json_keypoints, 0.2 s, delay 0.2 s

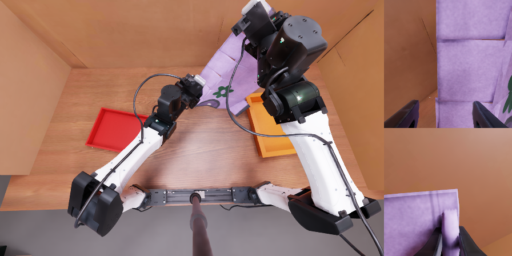R 444 -171 532, 99 -17 1, -10 -54 84, 11. L 424 7 299, 83 -52 -20, -56 -76 -33, 45. Camera 63 32 796, 33 -1 -94, -2 -100 0
{"right": {"points": [325.6, -150.5, 531.6, 445.4, -162.6, 519.2, 442.3, -179.6, 545.5]}, "left": {"points": [324.0, 69.7, 323.2, 405.6, -17.2, 288.0, 441.6, 32.0, 309.5]}}

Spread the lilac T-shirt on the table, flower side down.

{"right": {"points": [325.6, -150.6, 531.8, 444.8, -165.9, 524.2, 442.8, -176.6, 541.0]}, "left": {"points": [348.7, 60.1, 321.4, 428.5, -28.2, 285.5, 465.6, 20.4, 306.6]}}
